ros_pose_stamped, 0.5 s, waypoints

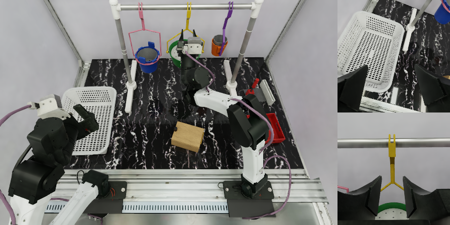R 506 -51 395, 79 0 61, 0 -100 -1, 40. L 180 321 306, 93 18 -33, 26 -94 20, 85. Camera -119 10 850, 51 2 -86, 0 -100 -2
right_pose: {position: {x: 0.5056, y: -0.0508, z: 0.3947}, orientation: {x: -0.441, y: 0.005, z: -0.898, w: 0.005}}
right_gripper: {position: 0.0399}
left_pose: {position: {x: 0.1803, y: 0.3208, z: 0.3058}, orientation: {x: 0.799, y: 0.166, z: 0.579, w: 0.008}}
left_gripper: {position: 0.0852}

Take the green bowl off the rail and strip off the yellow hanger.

right_pose: {position: {x: 0.5390, y: -0.0541, z: 0.3981}, orientation: {x: -0.439, y: 0.005, z: -0.899, w: 0.000}}
right_gripper: {position: 0.0397}
left_pose: {position: {x: 0.1803, y: 0.3208, z: 0.3059}, orientation: {x: 0.798, y: 0.166, z: 0.579, w: 0.008}}
